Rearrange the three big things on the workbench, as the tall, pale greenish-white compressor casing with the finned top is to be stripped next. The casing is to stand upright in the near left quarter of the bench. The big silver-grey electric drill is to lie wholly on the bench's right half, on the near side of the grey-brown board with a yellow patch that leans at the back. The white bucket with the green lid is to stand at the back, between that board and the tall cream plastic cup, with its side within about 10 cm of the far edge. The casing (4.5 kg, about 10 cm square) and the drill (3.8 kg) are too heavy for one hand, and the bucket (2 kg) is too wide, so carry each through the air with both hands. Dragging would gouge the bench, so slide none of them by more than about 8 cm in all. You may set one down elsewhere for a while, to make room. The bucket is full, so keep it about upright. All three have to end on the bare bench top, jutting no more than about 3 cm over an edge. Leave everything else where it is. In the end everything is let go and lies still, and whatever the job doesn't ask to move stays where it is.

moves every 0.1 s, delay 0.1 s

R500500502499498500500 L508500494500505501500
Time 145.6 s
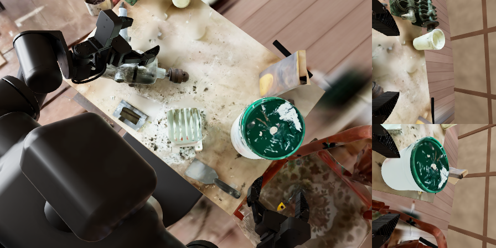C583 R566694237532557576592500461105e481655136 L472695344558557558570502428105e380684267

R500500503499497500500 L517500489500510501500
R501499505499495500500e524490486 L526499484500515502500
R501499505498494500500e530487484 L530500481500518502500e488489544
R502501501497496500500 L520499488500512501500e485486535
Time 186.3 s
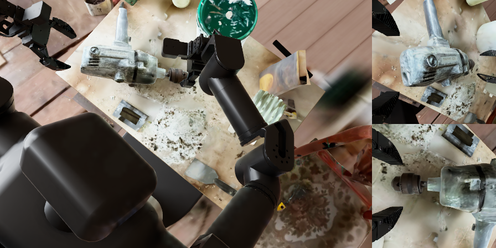C583 R496740328466594502504500600084e541657247 L410721334554583485496484401105e345604297

R492525500 L522522495
R490524497 L522519493
R493520497 L517515494
R493519498 L516515496
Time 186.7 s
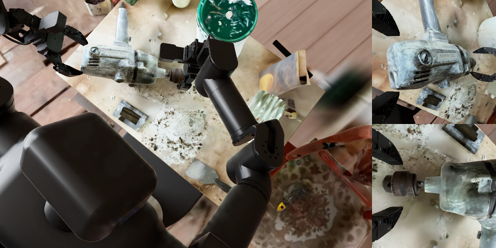C583 R494748328466594502504499600084e537660248 L417728333554583485496485401105e347609301

R494515497 L513512496
R496511497 L509509497
R498505499499500500460 L503505499500500501460
R498503498499500500460 L501502499500500500460
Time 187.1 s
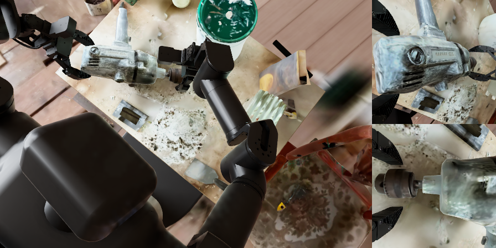C583 R492752328466594502504500600077e534661249 L421732331554583484496484401101e348611304

R499501499500500500460 L501500501500500500460
R500501501501500500460 L501500502501500500460
R499501500501501500460 L501500502501500500460
R499501500500501500460 L501500502501500500460
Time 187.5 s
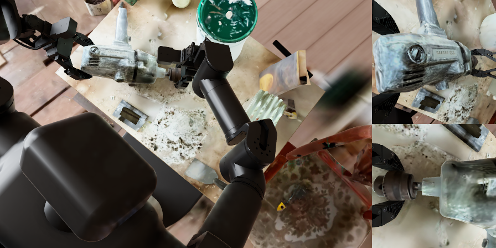C583 R492752328466594501504500600056e534661249 L421732331554583484496484401098e348611304

R499501500500500501460 L501500502
R501501501 L501499502
R502500502 L501498503
R503499503 L501497504
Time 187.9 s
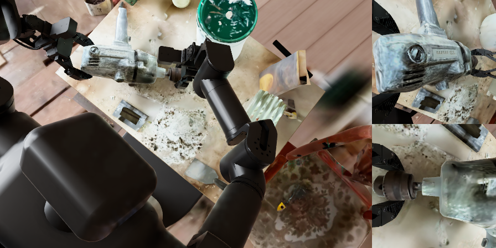C583 R492752328465594501504501600056e534661249 L421732331553583484496484401098e348611304

R504497503 L502496504
R504496504 L502495505
R505495505 L503493506
R506492506 L504491506
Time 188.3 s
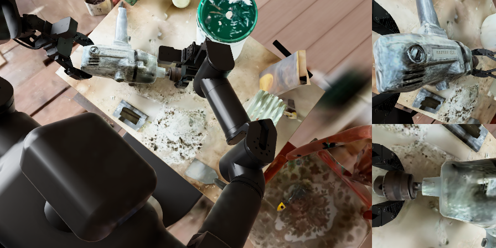C583 R492752328465594501504501600056e533661249 L420732332552584484496484401098e348611304

R507490506 L504489506
R506487505 L504487505
R506485503 L504485503
R506484501 L504484501
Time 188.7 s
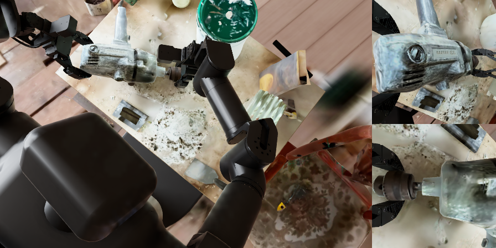C583 R492750328465594500503501600056e535660249 L420729331552584484496483401098e348610303

R506484500 L503484500
R506484500e514491498 L503484499
R506484499e514491498 L503484499
R507487502 L504488502
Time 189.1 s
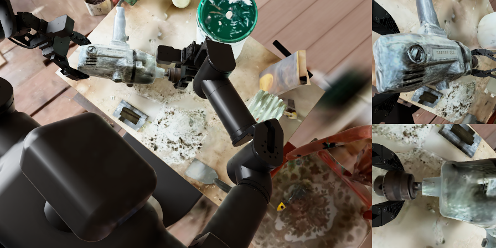C583 R491746325465594500503501600056e538659248 L420725329552584484496484401098e347607300

R506491504 L504493504
R506494505 L503495504
R506494505 L503495504
R506494505 L503495504
R506494505 L503495504
R506494505 L503495504
R506494505 L503495504
R508493501501502499490 L505494503
R510493498 L507494501501502498490
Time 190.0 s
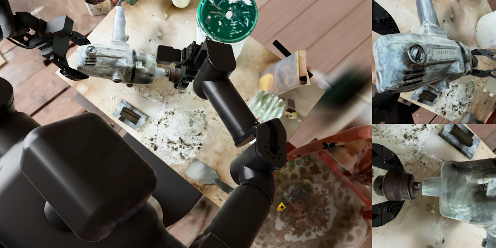C583 R492745325465594500504501600056e540659246 L421725328552584484496484401098e346607300

R512493493501504499490 L510493499501503498490
R514493489501505500490 L513493497501504499490
R517493482501506500490 L517493494500505499490
R519492479501507499490 L518492493501506498490
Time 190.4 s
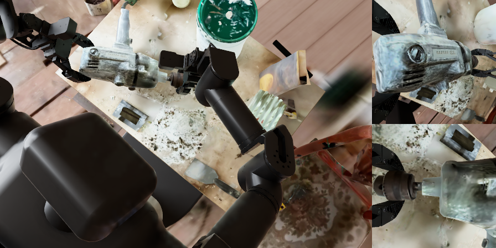C583 R495744318466594502509501600056e546660240 L424724326551584481491483402098e347607300

R518491477501507499490 L518492492501506498490
R517492477501507500490 L518492492501507499490
R517492476501508500490 L519493492501507499490
R516492476501508500490 L518493492501507499490
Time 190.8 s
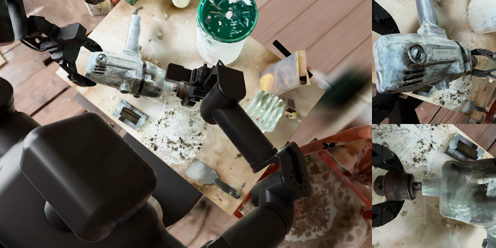C583 R500743307466594505518501598056e554661229 L430723321550583476482483403098e348609303

R515492475501507500490 L517493490501507499490
R514492476501507499490 L517494490501507498490
R514493475501508499490 L517494490501507498490
R513494474501508500490 L517494489501507499490
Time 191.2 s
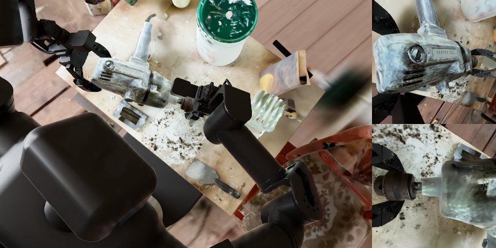C583 R504742295467594508527501596056e559662217 L436722315547583472473484405098e349611306

R513494473501507500490 L518494487500506499490
R513493473501507499490 L518495487500506498490
R513493474501507499490 L517495486501506498490
R512494474501506500490 L517495485501506499490
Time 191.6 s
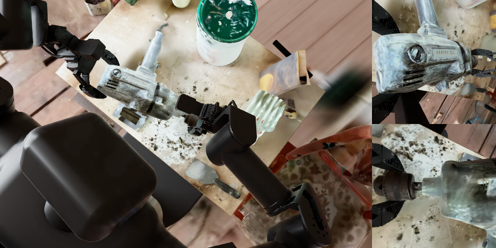C583 R508742282468594511536501593056e562661204 L442722309545583468464483408098e351613309

R513495473501506500490 L518495484500505499490
R514495473501506499490e503495464 L519495483501505498490
R515495474501505499490 L520495482501504498490
R516495474501505500490 L520496481500504499490
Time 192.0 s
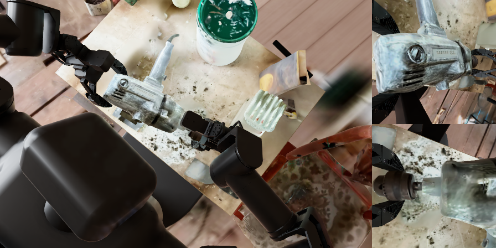C583 R511742270469594513542501591056e564659191 L447722301542583465458483411098e354617313

R518495474501504500490 L522495480500504499490
R519495475501503499490 L523495480501503498490
R521495477501503499490 L524495480501502498490
R521496477 L524495479
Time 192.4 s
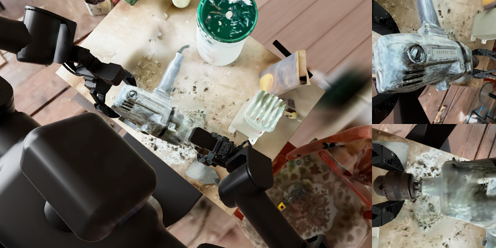C583 R517741258469594515546502589056e566652178 L454722292540584463455483412098e359622318

R524496479 L526494480
R525496480 L527494480500502497490
R527496482 L528494481500501497490
R529497483 L529494480
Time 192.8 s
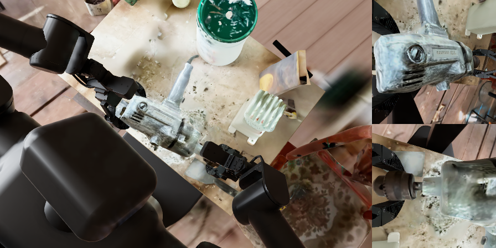C583 R526741249469594515547501588056e567643168 L463722283540584463455483412098e367630324

R531497485501499498490 L530493480501500498490
R532497487501498498490 L530493481501499498490
R533497490500498499490 L530493482500498497490
R534497491500497499490 L530494483499498497490
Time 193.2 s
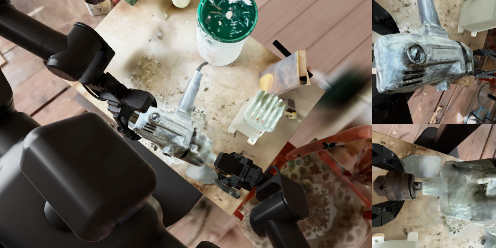C583 R536741243468594515544501590056e568635163 L472722275541584465457483411098e379638330

R535497494500497499490 L531495485500497498490
R536497497500497498490 L531495485500497498490
R537497500501496498490 L530495487500496497490
R537496502501496499490 L530495488500495497490
